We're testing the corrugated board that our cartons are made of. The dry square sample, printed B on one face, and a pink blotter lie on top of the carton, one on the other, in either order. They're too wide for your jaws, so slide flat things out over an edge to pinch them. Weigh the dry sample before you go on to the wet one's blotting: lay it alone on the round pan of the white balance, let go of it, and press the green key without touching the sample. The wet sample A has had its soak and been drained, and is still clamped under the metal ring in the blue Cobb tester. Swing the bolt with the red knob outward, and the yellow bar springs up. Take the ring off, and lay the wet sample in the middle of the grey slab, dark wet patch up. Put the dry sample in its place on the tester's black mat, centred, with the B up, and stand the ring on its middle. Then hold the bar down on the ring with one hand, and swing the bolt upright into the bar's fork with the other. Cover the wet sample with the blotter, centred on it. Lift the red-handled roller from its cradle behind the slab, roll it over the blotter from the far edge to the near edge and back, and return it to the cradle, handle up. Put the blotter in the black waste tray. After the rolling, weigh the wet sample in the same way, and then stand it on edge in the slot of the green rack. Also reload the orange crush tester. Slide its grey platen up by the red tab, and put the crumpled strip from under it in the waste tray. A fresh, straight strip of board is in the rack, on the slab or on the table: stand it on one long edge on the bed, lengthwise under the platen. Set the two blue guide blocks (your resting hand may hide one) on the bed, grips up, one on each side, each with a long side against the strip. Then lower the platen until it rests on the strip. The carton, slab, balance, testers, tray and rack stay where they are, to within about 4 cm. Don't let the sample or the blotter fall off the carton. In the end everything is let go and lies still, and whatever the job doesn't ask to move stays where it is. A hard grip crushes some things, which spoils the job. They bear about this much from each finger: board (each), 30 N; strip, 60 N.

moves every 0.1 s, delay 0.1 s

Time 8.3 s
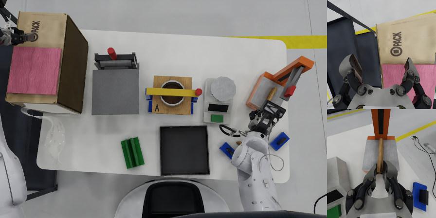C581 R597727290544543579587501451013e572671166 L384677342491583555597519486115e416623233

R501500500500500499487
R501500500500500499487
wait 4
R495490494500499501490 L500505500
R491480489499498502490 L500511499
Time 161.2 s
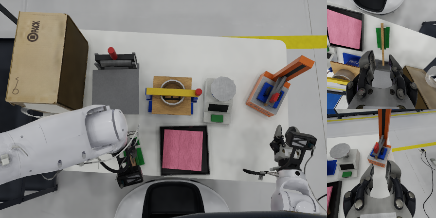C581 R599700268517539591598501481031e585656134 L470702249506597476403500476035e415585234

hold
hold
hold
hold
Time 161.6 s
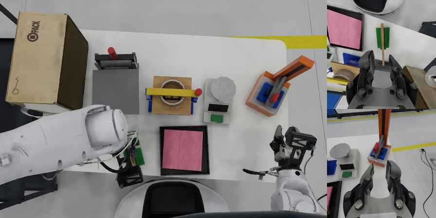C581 R599700268517539591598501481031e585656134 L470702249506597476403500476035e415585234

hold
hold
hold
hold
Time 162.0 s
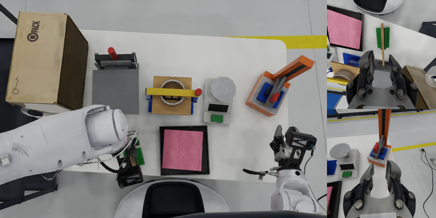C581 R599700268517539591598501481031e585656134 L470702249506597476403500476035e415585234

done
